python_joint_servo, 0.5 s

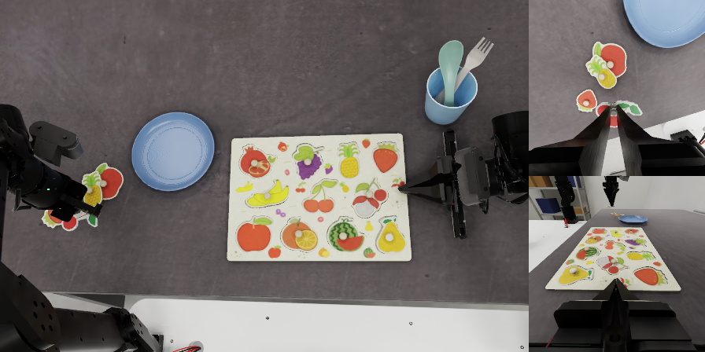R joints 7 112 42 -6 -68 -76, 266 -110 13, -3 93 -37, 100 3 0, 0. L joints 28 87 58 -61 -1 51, 218 425 69, 0 1 -100, -38 -93 -1, 11. Camera -3 1 842, 33 14 -93, 4 -99 -13
right.servo_j([0.128, 1.949, 0.725, -0.110, -1.182, -1.330])
right.gripper.move(0.000)
left.servo_j([0.486, 1.513, 1.020, -1.066, -0.010, 0.888])
left.gripper.move(0.011)

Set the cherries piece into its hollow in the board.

right.servo_j([0.129, 1.949, 0.722, -0.115, -1.138, -1.330])
left.servo_j([-0.110, 1.451, 0.950, -1.062, -0.015, -0.157])
left.gripper.move(0.000)
